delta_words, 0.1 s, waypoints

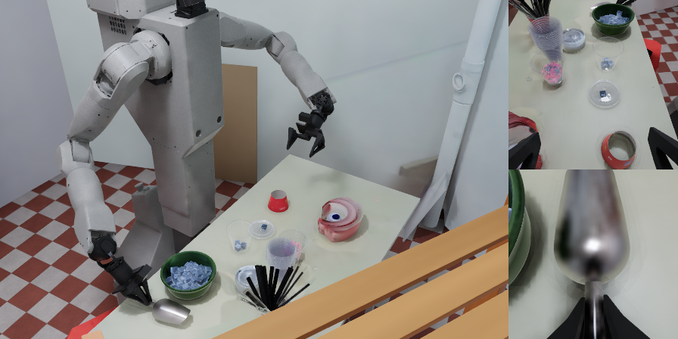R -324 1141 965, 60 75 -27, -43 1 -90, 15. L 165 920 1466, -47 51 -72, -84 0 55, 90. Camera 1175, 0 56 83, 100 0 0

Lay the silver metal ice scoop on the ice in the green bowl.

R right 2 up 68 near 6 tipnear 1 close 12 L right 1 up 1 tipaway 0 close 1
